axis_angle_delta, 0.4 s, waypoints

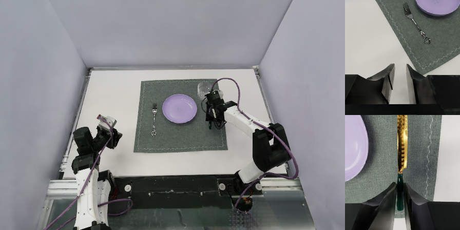R 341 -194 77, 52 -1 -86, -7 -100 -3, 11. L 221 267 141, 79 -44 -43, -48 -88 1, 25. Camera -161 15 957, 51 -1 -86, -1 -100 0

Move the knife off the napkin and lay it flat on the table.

right position: -0.3 -6.4 0.2; rotation: -0.26 0.72 0.64 4.0; gripper: 0.0
left position: 0.0 0.0 0.0; rotation: 0.01 -0.87 -0.48 0.1
